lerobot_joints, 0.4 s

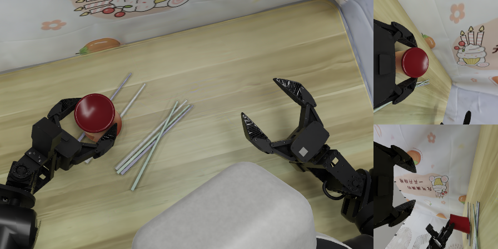R joints 22 -60 41 -103 164 58 29, 325 -192 234, 87 45 21, -46 89 0, 92. L joints 3 45 -20 -110 24 22 -28, 436 118 92, 49 -72 -50, -83 -56 0, 91. Camera 141 19 1123, 19 -7 -98, -34 -94 0
{"right_j1.pos": 22.4, "right_j2.pos": -59.7, "right_j3.pos": 40.9, "right_j4.pos": -102.9, "right_j5.pos": 164.1, "right_j6.pos": 57.7, "right_j7.pos": 28.7, "right_grip.pos": 99, "left_j1.pos": 2.6, "left_j2.pos": 44.9, "left_j3.pos": -20.5, "left_j4.pos": -110.1, "left_j5.pos": 24.5, "left_j6.pos": 22.0, "left_j7.pos": -28.3, "left_grip.pos": 99}

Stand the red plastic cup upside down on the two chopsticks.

{"right_j1.pos": 22.4, "right_j2.pos": -59.7, "right_j3.pos": 40.9, "right_j4.pos": -102.9, "right_j5.pos": 164.1, "right_j6.pos": 57.7, "right_j7.pos": 28.7, "right_grip.pos": 100, "left_j1.pos": 5.2, "left_j2.pos": 47.4, "left_j3.pos": -17.9, "left_j4.pos": -112.7, "left_j5.pos": 26.3, "left_j6.pos": 22.0, "left_j7.pos": -28.1, "left_grip.pos": 100}
